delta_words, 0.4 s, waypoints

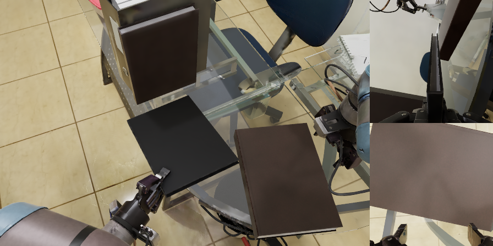R 358 746 372, 0 100 0, -30 0 95, 87. L -56 803 325, 55 10 83, 11 98 -19, 18. Camera 871, -1 86 52, 100 1 0

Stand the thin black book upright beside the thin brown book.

R right 0 open 1 L left 30 up 112 away 58 tipnear 28 tipright 14 close 18
